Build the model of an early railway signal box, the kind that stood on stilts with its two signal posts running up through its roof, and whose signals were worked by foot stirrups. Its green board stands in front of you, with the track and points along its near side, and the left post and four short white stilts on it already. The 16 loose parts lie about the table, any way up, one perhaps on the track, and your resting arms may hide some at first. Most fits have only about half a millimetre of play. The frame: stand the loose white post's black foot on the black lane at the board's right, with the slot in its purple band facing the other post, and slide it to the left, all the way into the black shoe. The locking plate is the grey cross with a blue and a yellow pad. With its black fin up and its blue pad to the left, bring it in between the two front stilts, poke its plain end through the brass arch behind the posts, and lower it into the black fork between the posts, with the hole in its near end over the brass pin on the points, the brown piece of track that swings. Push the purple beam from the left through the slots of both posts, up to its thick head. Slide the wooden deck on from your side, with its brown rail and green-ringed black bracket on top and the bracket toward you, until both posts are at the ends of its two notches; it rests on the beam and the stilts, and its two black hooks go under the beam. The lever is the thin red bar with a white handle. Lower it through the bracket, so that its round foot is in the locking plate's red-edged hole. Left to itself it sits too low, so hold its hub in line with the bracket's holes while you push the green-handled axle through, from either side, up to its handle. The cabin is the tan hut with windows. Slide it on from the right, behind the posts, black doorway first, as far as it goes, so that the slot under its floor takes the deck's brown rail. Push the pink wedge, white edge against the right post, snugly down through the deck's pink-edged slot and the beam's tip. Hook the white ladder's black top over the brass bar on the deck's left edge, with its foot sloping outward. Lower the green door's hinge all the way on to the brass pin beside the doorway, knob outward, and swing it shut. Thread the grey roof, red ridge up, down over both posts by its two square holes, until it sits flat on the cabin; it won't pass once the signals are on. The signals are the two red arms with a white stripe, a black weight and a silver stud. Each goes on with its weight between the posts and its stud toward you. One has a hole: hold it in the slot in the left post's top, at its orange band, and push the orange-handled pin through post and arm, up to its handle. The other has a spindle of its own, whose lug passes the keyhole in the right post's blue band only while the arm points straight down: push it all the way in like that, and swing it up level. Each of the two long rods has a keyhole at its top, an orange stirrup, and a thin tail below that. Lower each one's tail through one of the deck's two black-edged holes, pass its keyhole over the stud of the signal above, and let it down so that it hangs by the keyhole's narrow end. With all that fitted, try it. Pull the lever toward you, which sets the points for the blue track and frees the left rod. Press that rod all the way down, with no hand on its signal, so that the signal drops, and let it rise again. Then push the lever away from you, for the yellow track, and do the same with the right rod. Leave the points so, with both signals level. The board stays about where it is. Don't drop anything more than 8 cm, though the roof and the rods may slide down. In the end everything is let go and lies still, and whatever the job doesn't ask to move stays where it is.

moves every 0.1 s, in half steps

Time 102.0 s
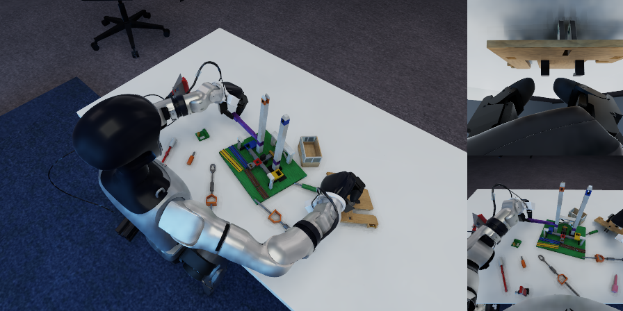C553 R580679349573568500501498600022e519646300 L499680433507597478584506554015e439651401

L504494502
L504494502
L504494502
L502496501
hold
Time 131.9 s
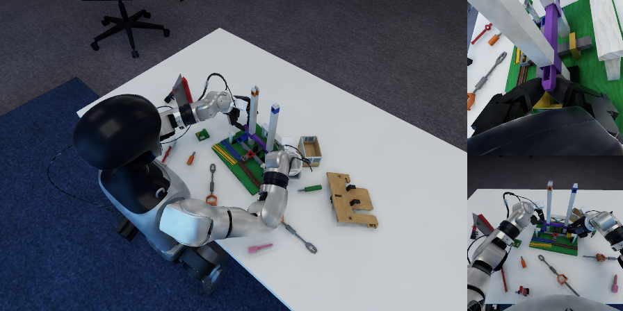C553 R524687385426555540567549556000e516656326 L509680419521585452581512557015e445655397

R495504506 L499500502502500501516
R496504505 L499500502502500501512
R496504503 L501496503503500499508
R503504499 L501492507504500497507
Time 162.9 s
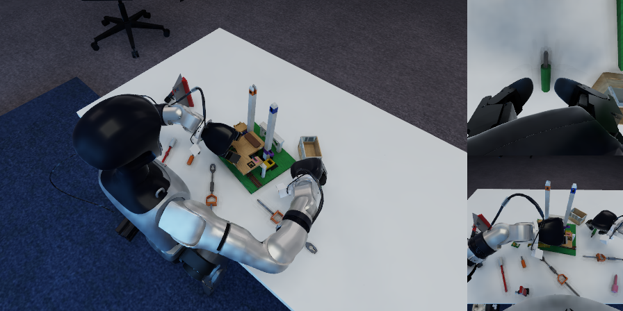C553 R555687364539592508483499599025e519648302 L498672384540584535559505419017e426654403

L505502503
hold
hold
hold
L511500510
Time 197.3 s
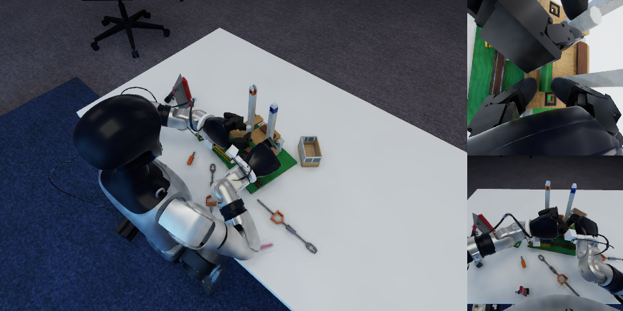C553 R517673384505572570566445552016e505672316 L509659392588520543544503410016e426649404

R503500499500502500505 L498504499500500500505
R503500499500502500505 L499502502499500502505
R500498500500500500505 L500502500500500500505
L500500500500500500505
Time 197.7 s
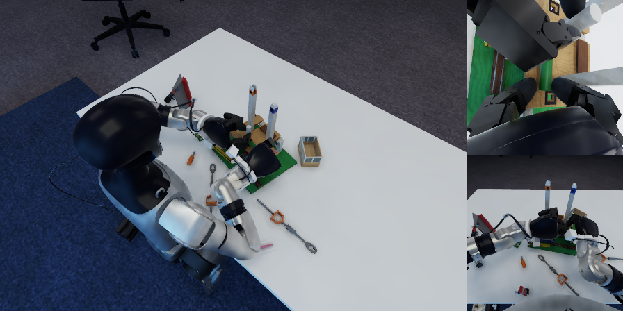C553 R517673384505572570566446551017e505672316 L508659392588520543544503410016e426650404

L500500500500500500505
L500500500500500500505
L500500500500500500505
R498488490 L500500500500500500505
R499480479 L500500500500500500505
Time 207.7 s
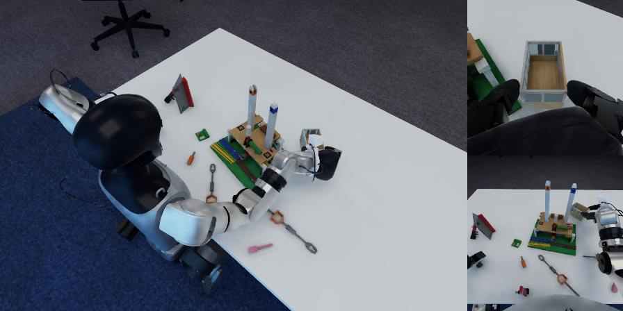C553 R560675388498551586600502501053e509661334 L429683423515587547598492483017e391622388

hold
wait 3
R488470492500486500490
R476442486500472500490
R466430484501464498490
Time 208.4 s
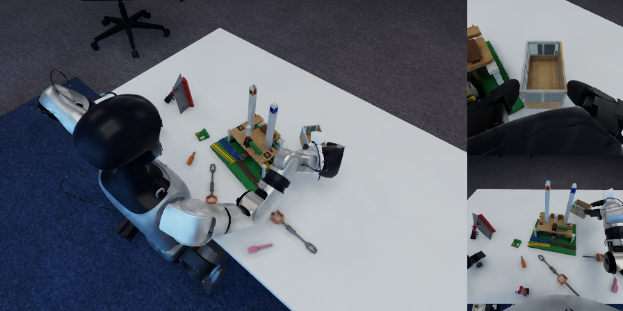C553 R559667386491551585599500511053e512659331 L429683423515587547598492483017e391622388

R458442486499460502490
R457460488499460502490
R460474486499460502490
R462492486501460503490
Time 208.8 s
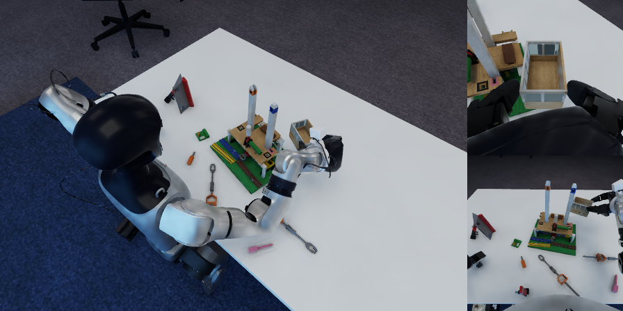C553 R552659384471552580594499534053e516657325 L429683423515587547598492483017e391622388

R467504486501464503490
R474508490501472503490
R482508491502480501490
R488510492502486501490
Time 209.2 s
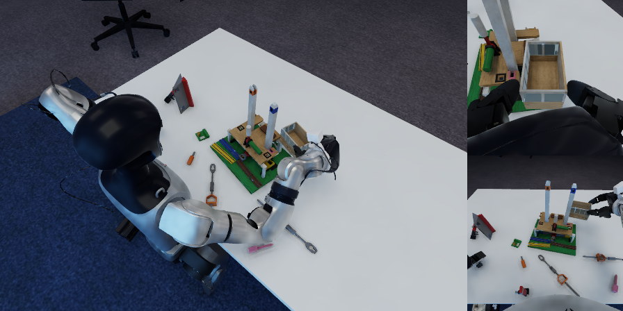C553 R548660382459553574587499549053e517658320 L429683423515587547598492483017e391622388

R490512493502486501490
R491512491504488502490
R492512489503488504490
R494510490503490504490
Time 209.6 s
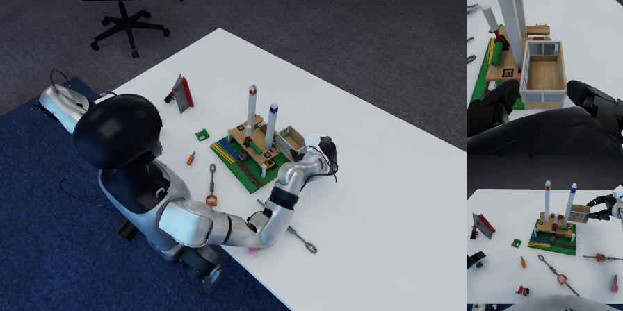C553 R545662381453553570582499557053e516659318 L429683423515587547598492483017e391622388

R499504493504494502490
R503502495
R505502494
R506502492
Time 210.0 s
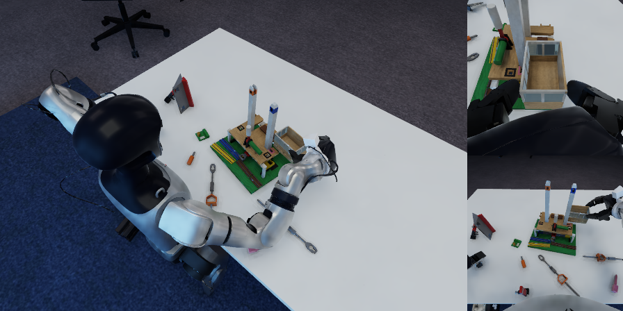C553 R545662381451553569581498559053e516659318 L429683423515587547598492483017e391622388

R506502492
R506502492
R504502495
R504502497
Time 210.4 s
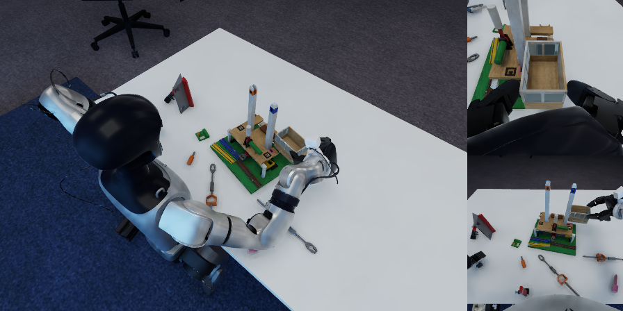C553 R545662380451552570581498558053e516659317 L429683423515587547598492483017e391622388

hold
hold
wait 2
R492504507
R488506512
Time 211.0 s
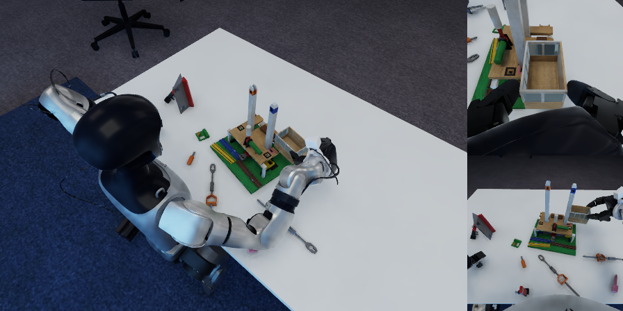C553 R545663381451551570582499558053e516659317 L429683423515587547598492483017e391622388

R484508515499500502490
R489506510
R491504509
R490504511
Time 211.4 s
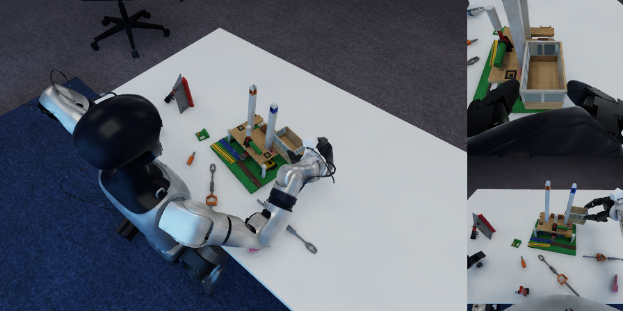C553 R543664382450551570582500558053e515660318 L429683423515587547598492483017e391622388

R488504512
R488502512
R488502512
R491502509
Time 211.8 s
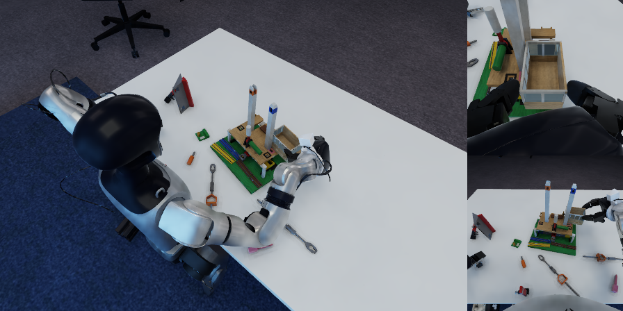C553 R542665384450551570582500558053e515661319 L429683423515587547598492483017e391622388

R495500506
R496500505
R496500505
R496500505
R496500503
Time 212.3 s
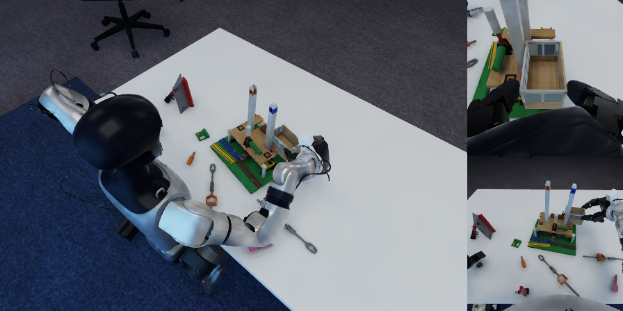C553 R542665384450551570582500558053e515661320 L429683423515587547598492483017e391622388

hold
hold
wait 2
R499500502
R499500502501500498490
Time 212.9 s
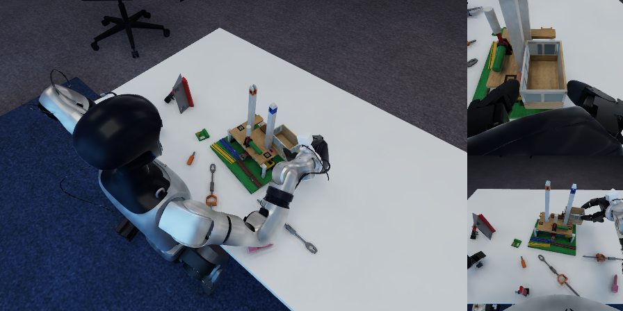C553 R541665384451551570582500558053e514661320 L429683423515587547598492483017e391622388

R498500504
R497500505
R497500507
R496500509
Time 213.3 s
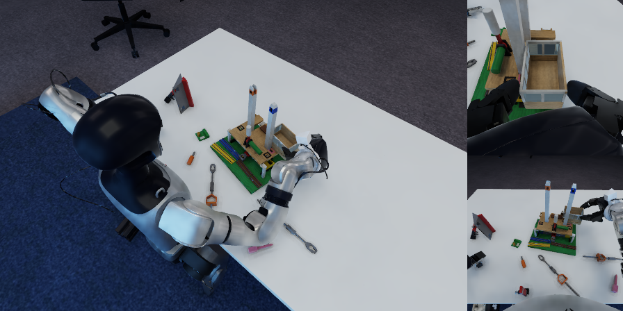C553 R541665385451551570581499558053e514661320 L429683423515587547598492483017e391622388

R494500508
R495500506
R496500505
R497500505
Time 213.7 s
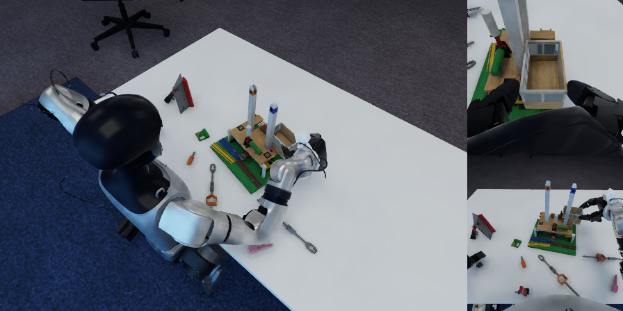C553 R540665386451552570582499557053e514661321 L429683423515587547598492483017e391622388

R497500505
R498500504
R498502504
R498502504
R496500503
R496500503
R496500503
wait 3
R495500506
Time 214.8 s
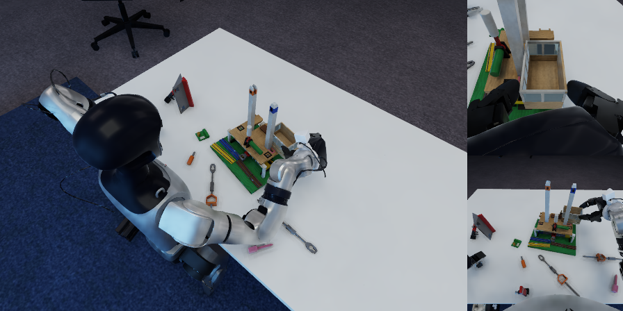C553 R540665386452552571582498557053e514661321 L429683423515587547598492483017e391622388

R492500512
R493502510
R490502511500496500490
R488502512
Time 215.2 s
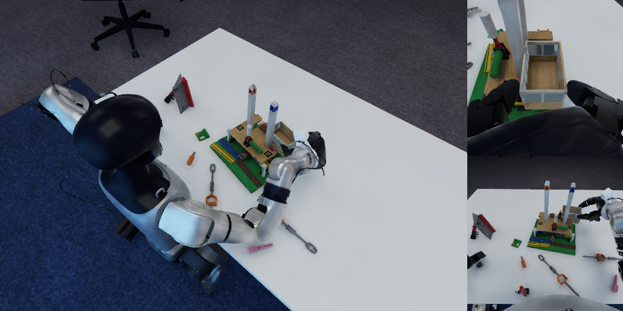C553 R540664388452552571582498557053e514661322 L429683423515587547598492483017e391622388

R490502511
R492502507
R492502503
R492502503
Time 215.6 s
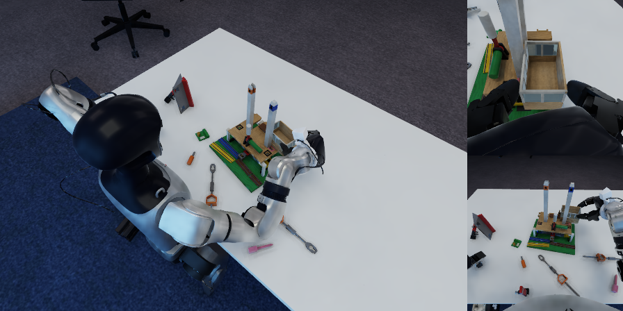C553 R540664389453552571582497557053e514661323 L429683423515587547598492483017e391622388

R492502503
R492502503
R493500501
R495500502
R495500502
R495500502
R496500500
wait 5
R499502502502496501490
R502504501502494501490
R502504501502492501490
R502504501502492501490
hold
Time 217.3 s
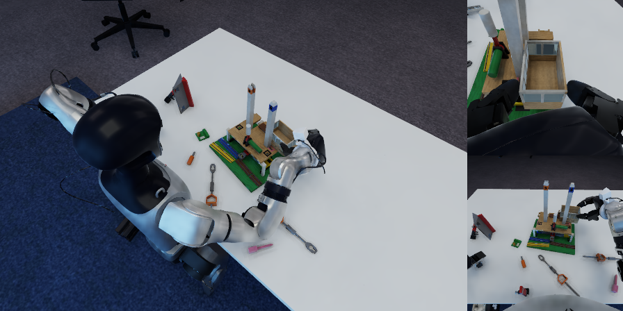C553 R540665389450552570580496560053e514661323 L429683423515587547598492483018e391622388

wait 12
R499504502
R496504503
R496504505
R495502506
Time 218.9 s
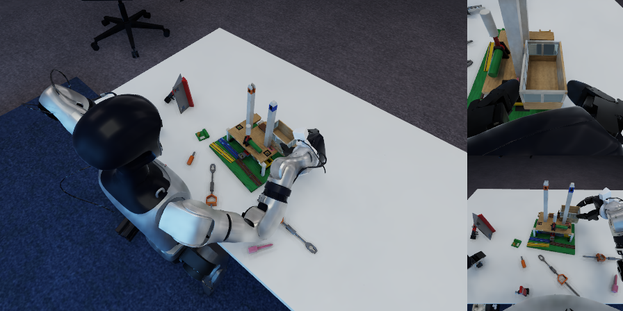C553 R539665389450552569579496561053e514661323 L429683423515587547598492483018e391622388

R495502506
R498504504
hold
hold
hold
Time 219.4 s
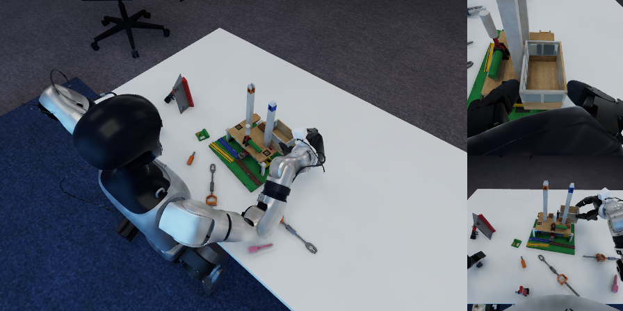C553 R539665390449551569579496561053e514661324 L429683423515587547598492483018e391622388

L524496514505504509481
L551494529509510518481
R502502501 L567490536510514520489
L571498532512512517500
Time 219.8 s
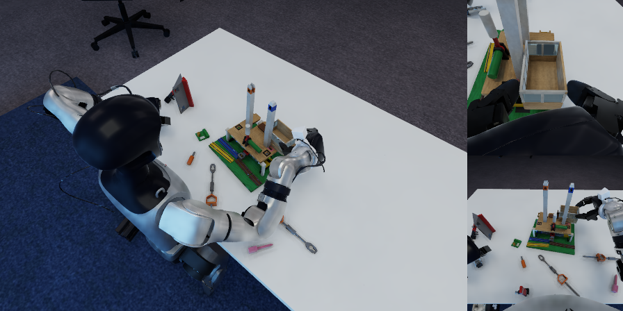C553 R539665390449551569579496561053e514661324 L437683427509586550598502479000e392625390

L573504533515508514500
L578506531517506510500
L580502527518500504500
L581502521516496499500
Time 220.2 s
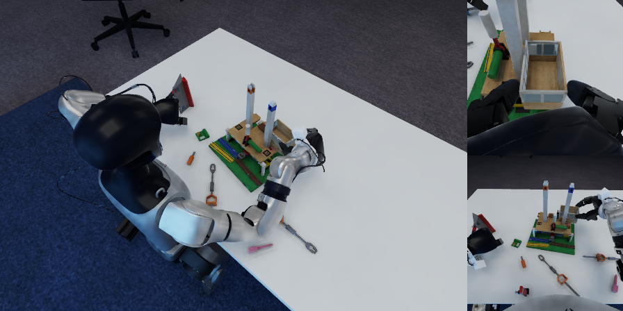C553 R539665390449551569579496561053e514661324 L450686430505583555597510476000e395633395

L583500517518494495500
L586496514514490489500
L587490513510486483500
L587486513508484479500
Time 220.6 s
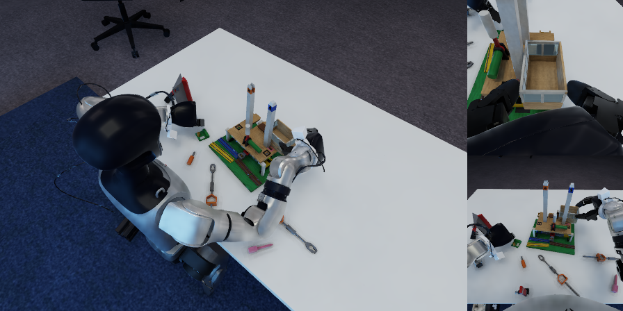C553 R539665390449551569579496561053e514661324 L465689431506581559598506483000e402643399

L588482511502480477500
L589480509496478476500
L576480507495480478500
L573476506490478475500
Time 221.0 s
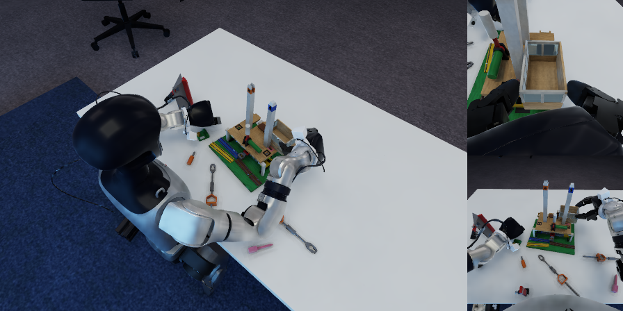C553 R539665390449551569579496561053e514661324 L478689431508582557600495495000e411651401

L576472503482476472500
L576466503478476467500
L569462504475476468500
L560458504475478468500
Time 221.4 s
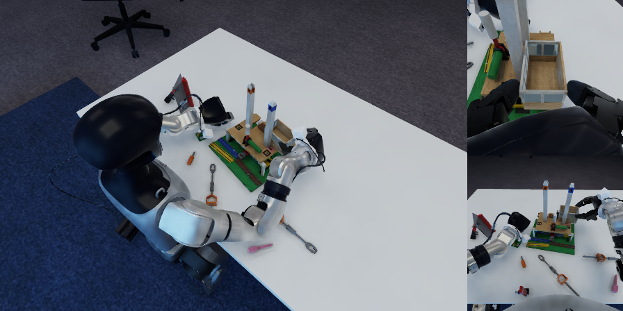C553 R539665390449551569579496561053e514661324 L489687431513588546597480511000e420656401

L559456502473480467500
L553454501471484468500
L549454499469486467500
L545452499469490467500e528510493
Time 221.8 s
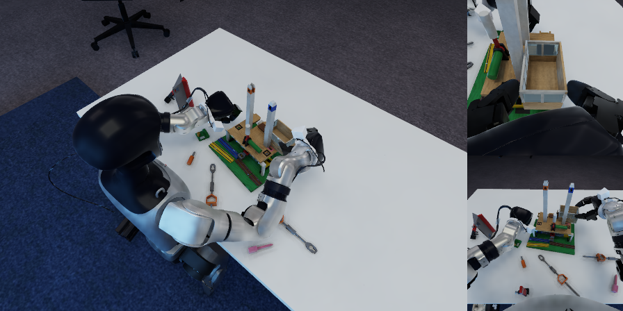C553 R539665390449551569579496561053e514661324 L496683432523592531591469527000e425658401

L542454496469494467500
L530460497481498475500
L529468496480500477500
L529472494480502477500
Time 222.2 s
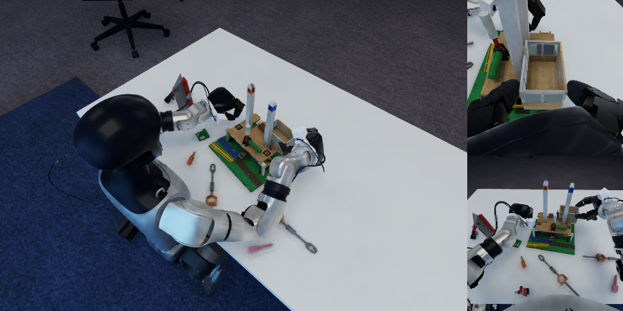C553 R539665390449551569579496561053e514661324 L500680432533593518586463535000e428660400

L530472492481502475500
L528474493487504481500
L527480491491504482500
L528484489493504486500
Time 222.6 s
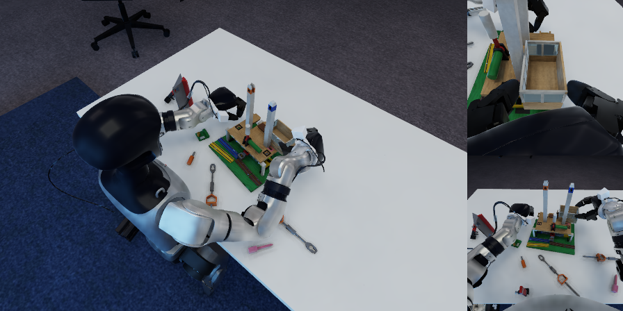C553 R539665390449551569579496561053e514661324 L502680432540591509583459539000e429660399

L529482490494504484500
L524484491496504489500
L521478492498504490500
L517476493502504492500
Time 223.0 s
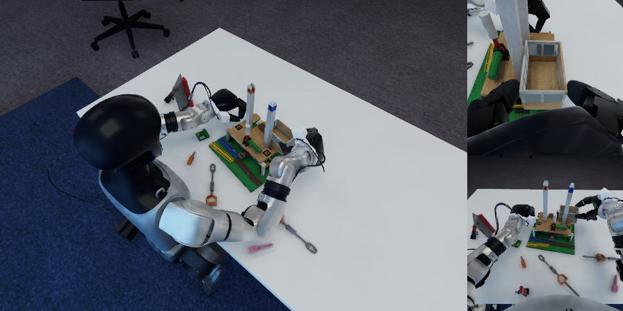C553 R539665390449551569579496561053e514661324 L503681432542590506582459541000e431661398

L519474493502504492500
L517474493503504493500
L517474493503504493500
L512480494503504493500
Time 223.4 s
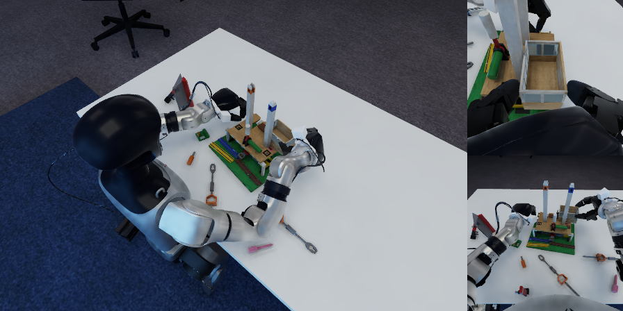C553 R539665390449551569579496561053e514661324 L505679431544589506581457540000e431661398

L508486497
L505492498
L503496499
hold
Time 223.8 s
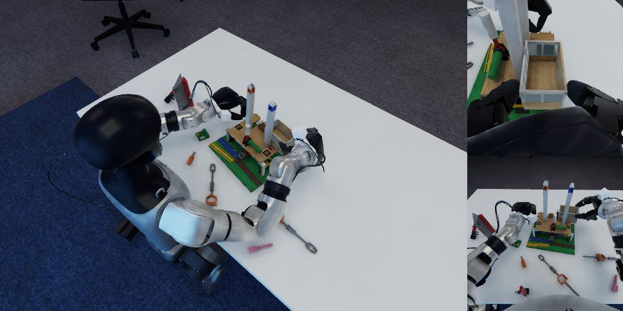C553 R539665390449551569579496561053e514661324 L505678431546589507581455539000e431661398

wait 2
L504500495
L507500490
R499500502 L506500492
R498502504 L504502495
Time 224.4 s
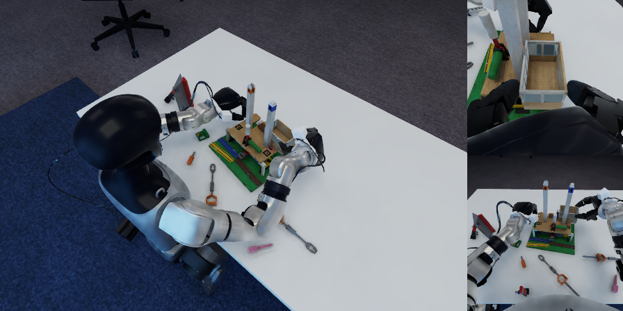C553 R539665390449551569579496561053e514661324 L506677430547588506580455539000e432661398

R497500505 L505502494
R497500505 L504502491
R496502505 L505502489
R497502505 L507502490
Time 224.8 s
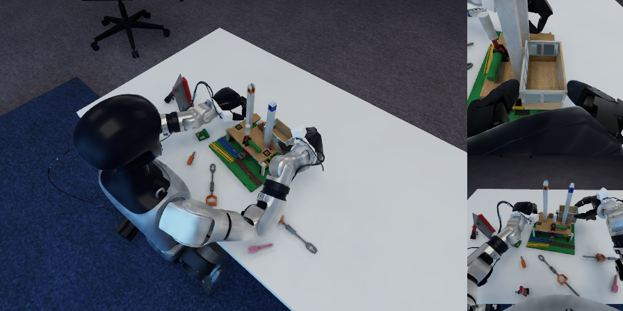C553 R538665391448551569579496562053e513661324 L506677430547588507579455541000e432661398

R498500504 L507504490
L505504489
L505504489
L505504489
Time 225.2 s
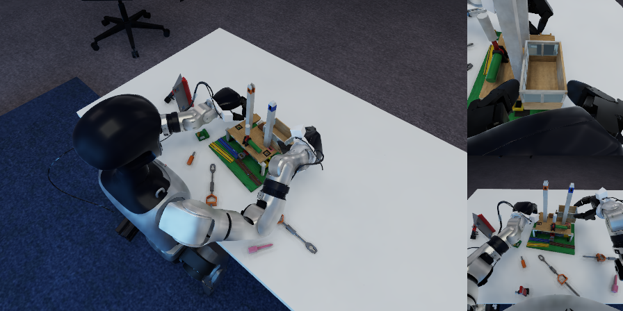C553 R538665392448551569578496562053e513661325 L506677430547588507579455541000e432661398

L505504489
L504504491
L504502491
L503504493
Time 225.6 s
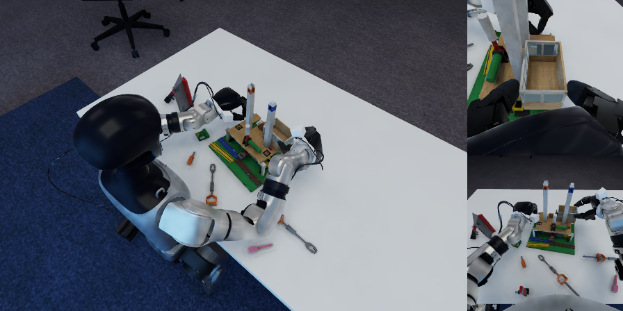C553 R538665392448551569579497562053e513661325 L506677430546588508580455540000e433661398

L503502493
L503502493
L503502493
L503502493
L503502493
L503502493
L503502493
L503502493
L503502495
R499500502 L504502491
R496500503500502500490 L505502489
R496500505 L506502487
R495500506 L509502486
R495500506502502501490 L510502485
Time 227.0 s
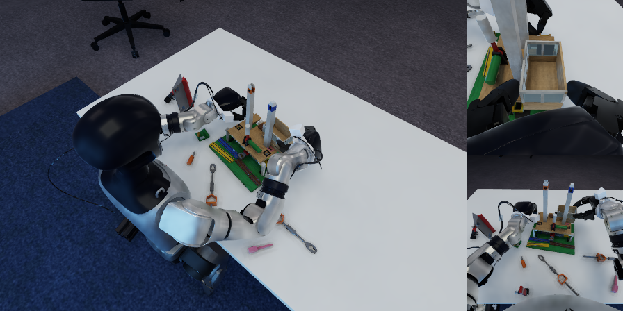C553 R537665392449551569579497561053e513661325 L507677430546588509579455540000e433661398

R495500506 L510502483
R496500505 L510502483
L510502483
L510502485496506500500
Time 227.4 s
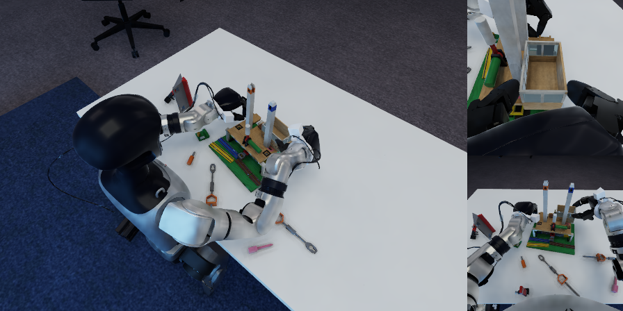C553 R537665393449550570580497560053e513661326 L507677430546588510579455541000e433661398

L510502485496506500500
L509502482496506500500
L508502484496506500500
L510502483496506498500
L510502483496506498500
L510502485498506499500
L508502484496506500500
L508502484496506500500
L510502483496506498500
L510502485498506499500
R500500500500500500516 L510502485498506499500
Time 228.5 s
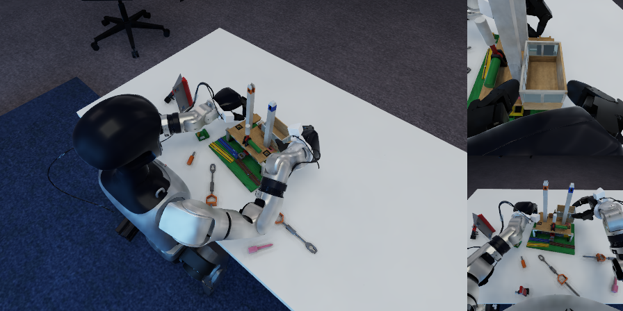C553 R536665393449550570580497560053e513661326 L507677430545589510579455541000e433661398

R500500500500500500516 L509502482496506500500
R500500500500500500512 L508502484496506500500
R503494499501500498508 L508502484496506500500
R504490500501502498506 L508502488
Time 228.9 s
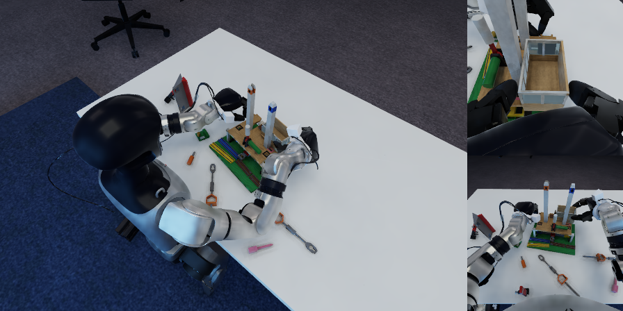C553 R536666393448551569579499561058e512662326 L507677429545589509579455541000e433661398

R504490500501502498506 L506502487
R504490500502500496505 L505502489
R504492502504500497505 L503502493
R502494501 L503502493
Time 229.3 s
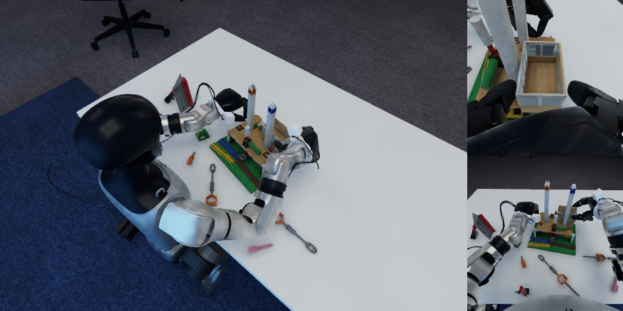C553 R536666393449551569580498560059e513662326 L507677429545589508580455540000e433661398

L503502495
L503502495
L503502495
L503502495
L503502495
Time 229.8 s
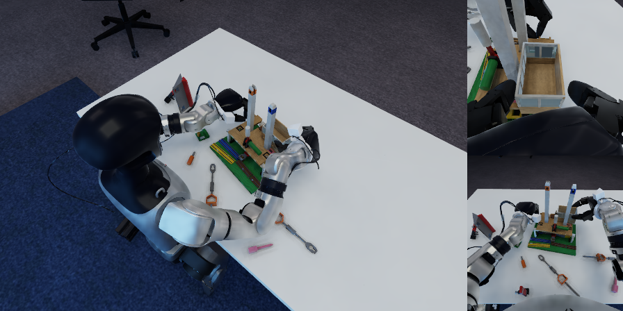C553 R536665393449550570580497560059e513662326 L508677428546589508580455540000e434661398

L502502496
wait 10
R502500501
R504500502 L503502499
R505500503 L505502498
R505502503 L506502501
R505500504 L506502501
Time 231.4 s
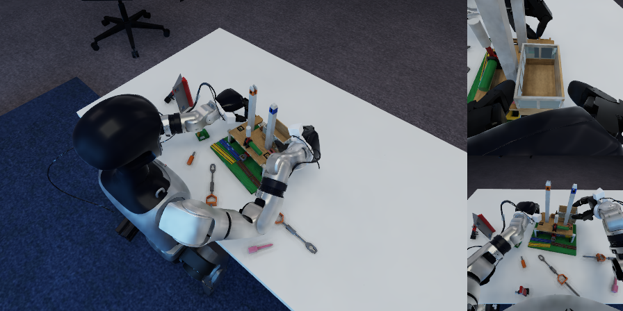C553 R537665393449550570580497560060e513661326 L508677428545589508580456539000e434661397

R503500504 L504502500
hold
hold
hold
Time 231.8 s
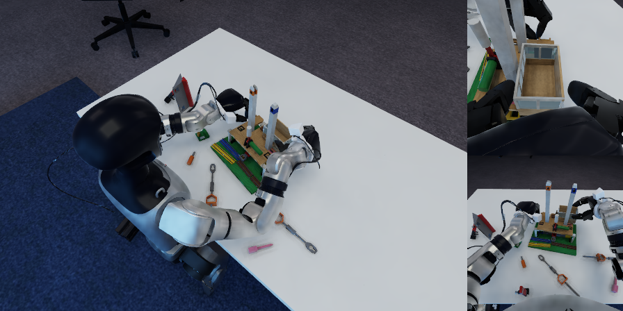C553 R537665394449550570580497560060e513661326 L509677428545589507580456539000e434661398

R503498493 L492502512501500498500
R506498483 L485500522504500497500
R515496469 L479494525515504492500
R522496459 L474490527528504487500
